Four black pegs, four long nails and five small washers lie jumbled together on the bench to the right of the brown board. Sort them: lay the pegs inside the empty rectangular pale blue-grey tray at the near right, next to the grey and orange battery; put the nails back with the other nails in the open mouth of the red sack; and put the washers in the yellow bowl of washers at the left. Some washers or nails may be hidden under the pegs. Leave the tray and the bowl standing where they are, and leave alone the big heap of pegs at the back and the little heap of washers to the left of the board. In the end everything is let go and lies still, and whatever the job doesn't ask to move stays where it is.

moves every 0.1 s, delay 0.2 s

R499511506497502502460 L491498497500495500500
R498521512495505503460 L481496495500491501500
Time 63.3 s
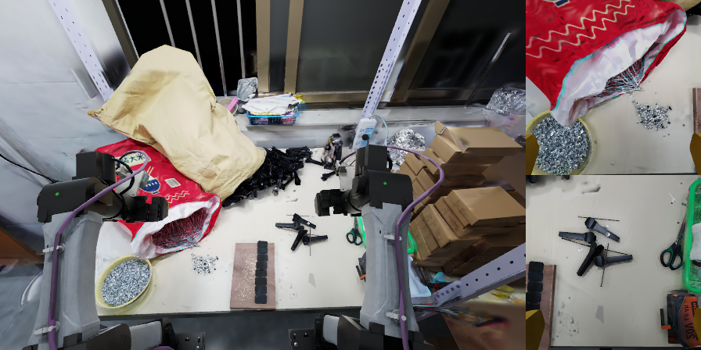C546 R553629345497587548600499507093 L416630340502588548600498501093

R497533519492508505460 L473494493500487502500
R496538524491510506462 L469492491501484502500
R496538526491512506471 L470490491502484502500
R497537526492513505489 L470490491502483502500
R497537526492513504500 L470489491503483502500
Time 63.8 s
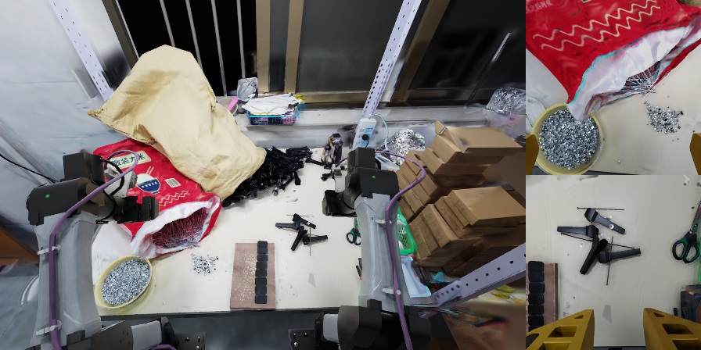C546 R552640350494592539600506501022 L408629338494588548599499513093

R498537525492513504500 L470489492503483501500
R498538525491514503500 L469489492503483501500
R498539525491514503500 L469488493503483501500
R497540524491514503500 L469489493502483501500
R497540523490514502500 L469489493503483501500
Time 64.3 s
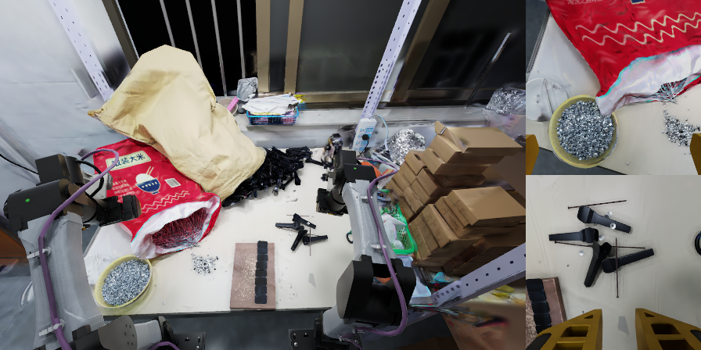C546 R551656359492596527598512487017 L396627334483586547595501532093

R497541522490514502500 L469489492504483502500
R497540522490514502500 L469489492505483502500
R498537522491514501500 L464486492507482503500
R498531521492513501500 L461485494508481504500
R498519518495510500500 L467486497507484504500
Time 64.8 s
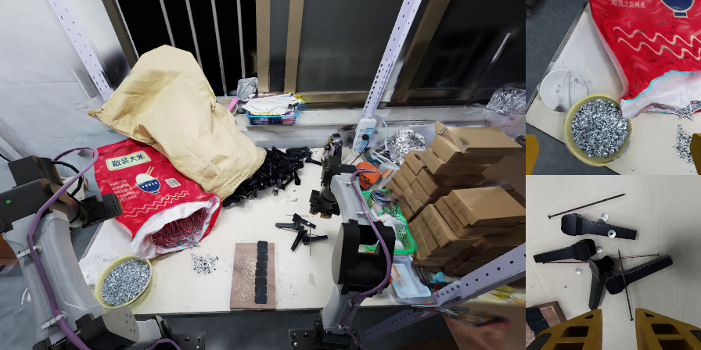C546 R549674366491599513595513470017 L385625331474586545586500550093

R498515515496508500500 L475487500507488504500
R498513512497507499500 L481488501506491504500
R498513510497506499500 L483488500506492503500
R499513508497505499500 L485489500505493503500
R500510506498504499500 L487490501505494503500
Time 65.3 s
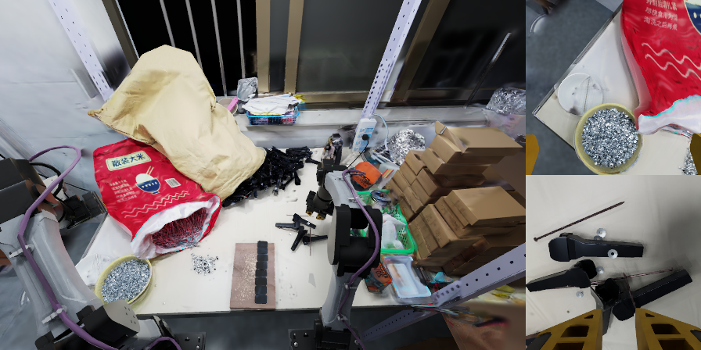C546 R549684372490599507591512460017 L376623329465583544578500563093

R500508505499503499500 L489490502504495503500
R500507504 L490490502504496503500
R500507502 L491491501504496502500
R499510500497501499500 L491491502504496502500
R499512498497501499500 L492491502504497502500
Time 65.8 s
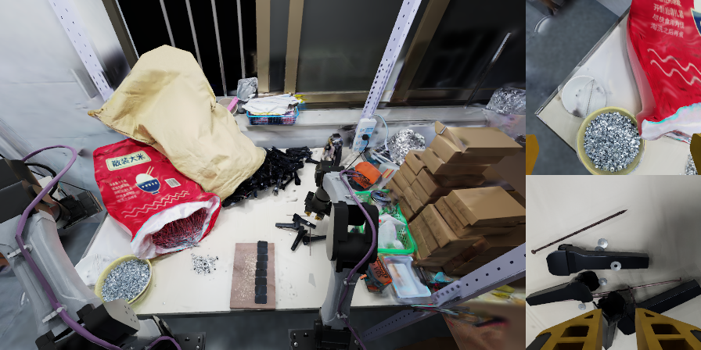C546 R548687374490599507590512457017 L374623328463582544575499566093

R499512497496501499500 L493491503503497502500
R499511496496501499500 L494491503503497503500
R500510495496501499500 L495493502503498502500
R499509494496501499500 L497496501
R499508494496501499500 L498497500
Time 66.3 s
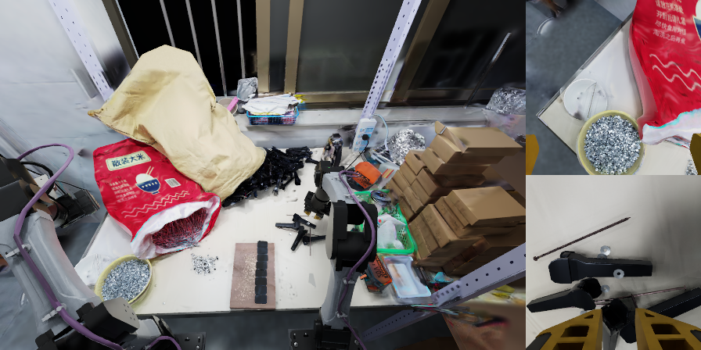C546 R548688375490599508590512457017 L372621328461581544574499567093

R499508493495501499500 L500498500
R500507493495501499500
R500507493496501499500
R501504495497500499500
R501502496
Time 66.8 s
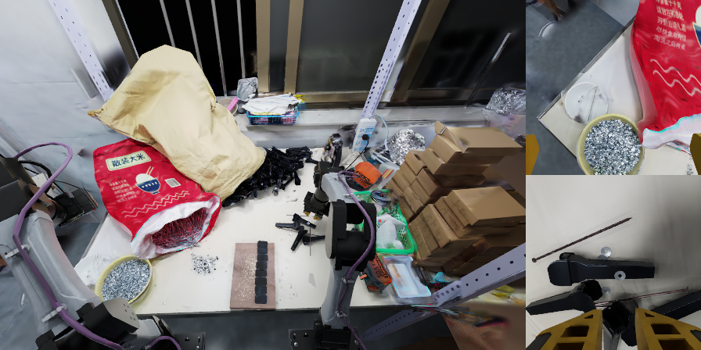C546 R548690375490599507589512457017 L372620329460580545573498568093

R501500497
R500500497
R500500497
R500500498
R500500498
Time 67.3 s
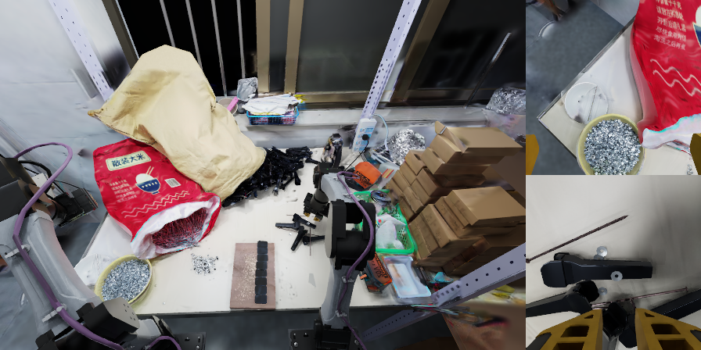C546 R548691374491599506589511456017 L372620329460580545573498568093

R500500498
hold
hold
hold
hold
hold
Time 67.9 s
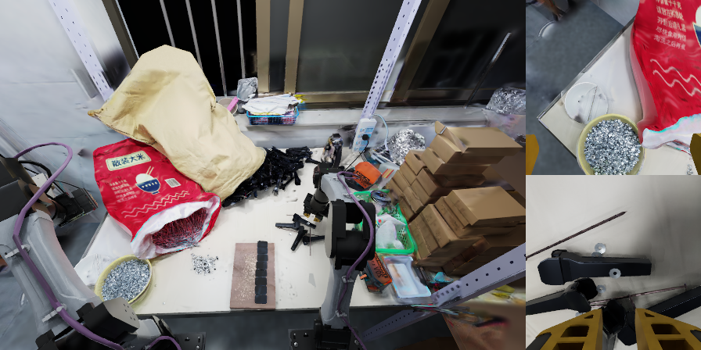C546 R548691374491599505589510456017 L372620329460580545573498568093

R499505501
R499511502
R498517502
R497520503
R497518506
R498514509504501500500
R499512510504501500500
R499511510504501500500
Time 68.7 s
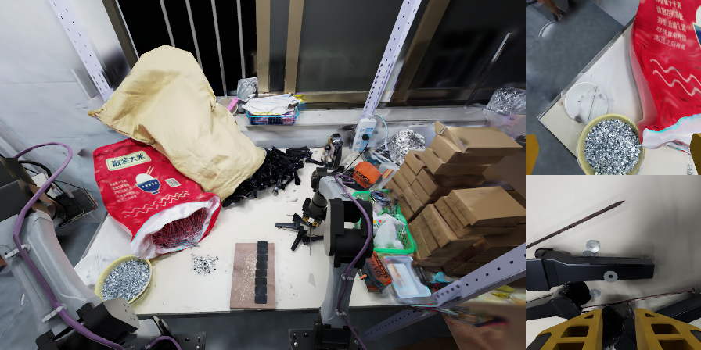C546 R547696372491600501590509457017 L372620329460580545573498568093

R499511509504501500500
R499510508504501500500
R499509507504501500500
R499507508504501500500
R499506507503501500500
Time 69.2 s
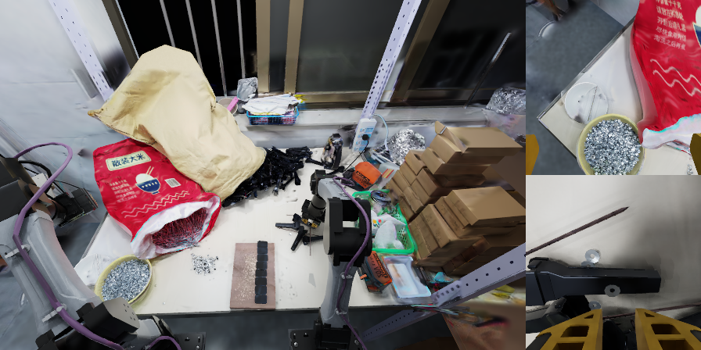C546 R547700373491600502590509457017 L372620329460580545573498568093

R499504507503501500500
R500503507503501500500
R500502507503501500500
R500502507504502500500
R500502506503501500500
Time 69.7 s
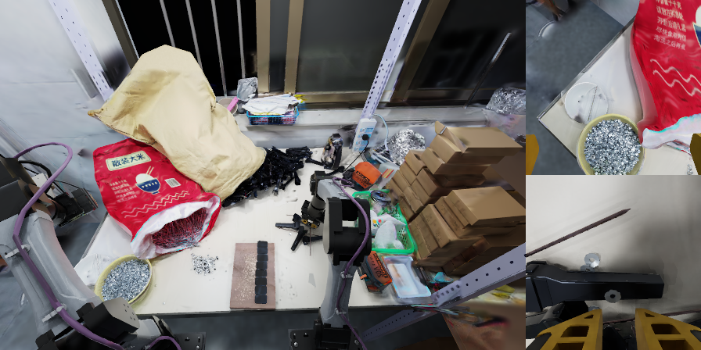C546 R547701373491600502590509457017 L372620329460580545573498568093

R500501504
R500500502
hold
hold
hold
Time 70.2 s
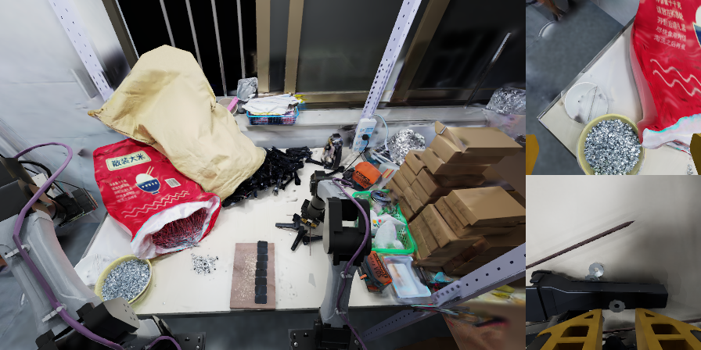C546 R547701375491599505589510456017 L372620329460580545573498568093

hold
R499502500
R499505502
R499508503
R499510503
R500508503
R500504502
R500504501
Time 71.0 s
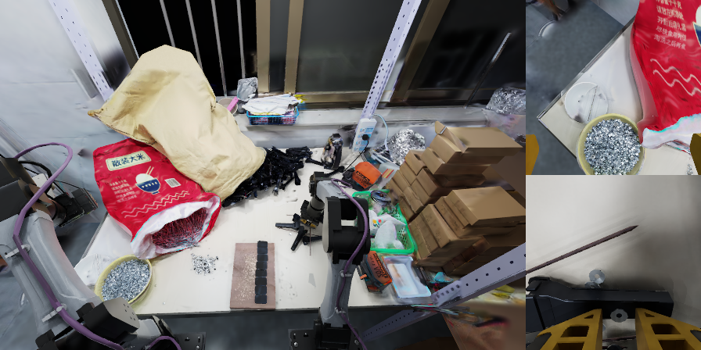C546 R547703375491599505589510456017 L372621329460580545573498568093

R500504501
R500504501
R500504501
R500504501
R500504501
R500503501
R500503501500501500490
R500503501500501500490
R499503501
R499503501
R499503501
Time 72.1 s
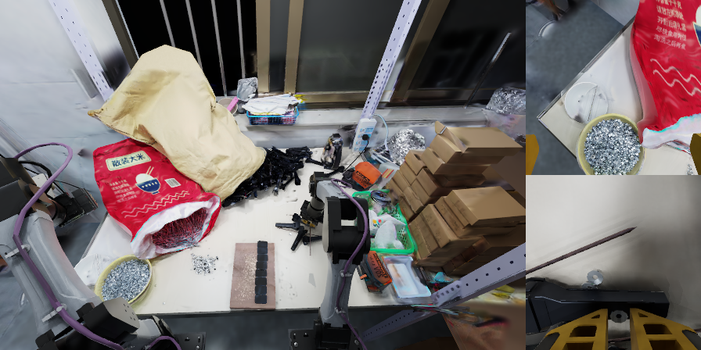C546 R547703375492600505589510456010 L372621329460580545573498568093

R499503501
R499503501
R499503501
R499503501
R499503501
R499503501
R499503501
R499503501
R499503501
R499489501
R499474501
R497453500500496502500
R495432499501493503500
R483434491501488504500
R471442479501484505500
R463450471501483506500
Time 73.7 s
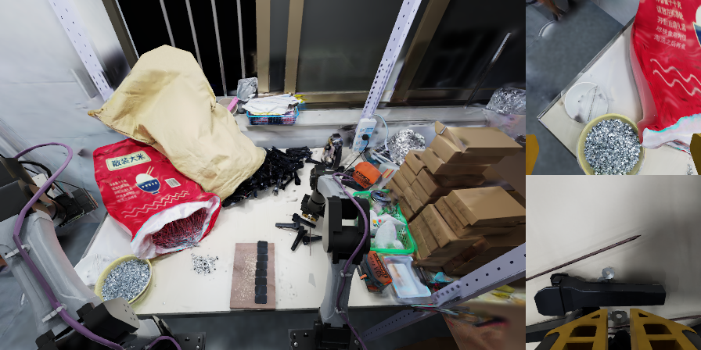C546 R547695379492599507590510457010 L372621329460580545573498568093

R457457471502482507500
R456465471503483508500
R456474469503483508500
R455478469503483508500
R454477474506483509500
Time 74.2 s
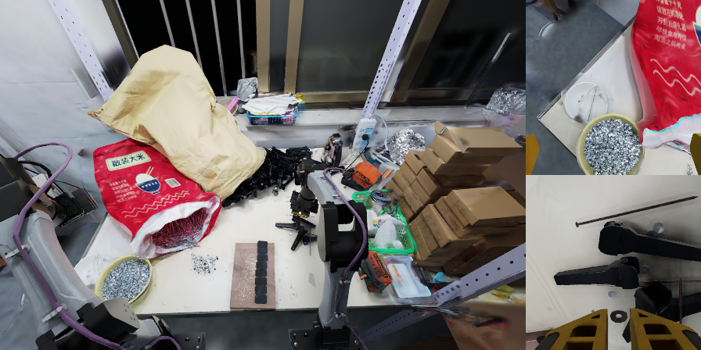C546 R535686375489599506596513474010 L372621329460580545573498568093

R454475480508484510500
R454474482510484510500
R453474483510484510500
R453475483510484510500
R453475483510484511500
